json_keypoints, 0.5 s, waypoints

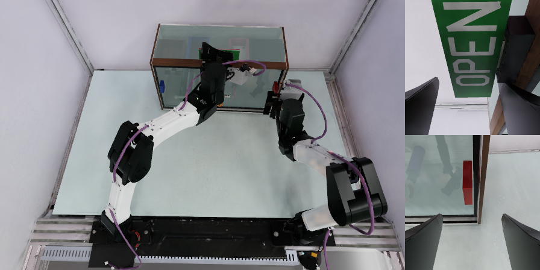R 436 -245 184, 98 -6 -17, -7 -100 0, 68. L 522 17 324, 100 -4 0, 0 0 -100, 69. Camera -169 6 955, 51 2 -86, 2 -100 -2
{"right": {"points": [317.6, -237.6, 204.1, 438.4, -201.5, 183.9, 432.7, -288.9, 183.5]}, "left": {"points": [401.9, 22.1, 324.4, 521.6, 17.1, 279.7, 521.9, 16.8, 368.4]}}

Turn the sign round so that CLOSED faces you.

{"right": {"points": [317.7, -237.2, 204.6, 438.4, -200.5, 184.2, 433.0, -288.2, 184.0]}, "left": {"points": [402.0, 22.7, 320.1, 521.8, 15.8, 297.7, 521.8, 15.8, 342.4]}}
